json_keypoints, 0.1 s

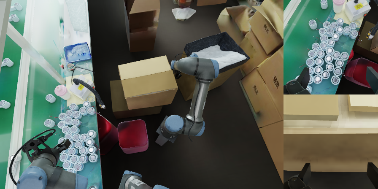R 260 -819 -139, 40 44 -81, 74 -67 0, 87. L 409 200 549, 45 -19 -87, -38 -93 0, 87. Camera 40 39 1359, 21 -32 -92, -83 -56 0
{"right": {"points": [212.4, -871.3, -42.0, 219.9, -783.1, -139.2, 299.8, -855.0, -138.8]}, "left": {"points": [354.7, 222.7, 653.8, 388.4, 150.5, 549.2, 428.8, 249.8, 548.7]}}

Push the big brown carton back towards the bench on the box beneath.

{"right": {"points": [217.2, -865.6, -48.4, 224.6, -777.1, -145.4, 304.6, -849.1, -145.2]}, "left": {"points": [354.4, 222.8, 653.8, 388.1, 150.6, 549.3, 428.6, 249.9, 548.8]}}
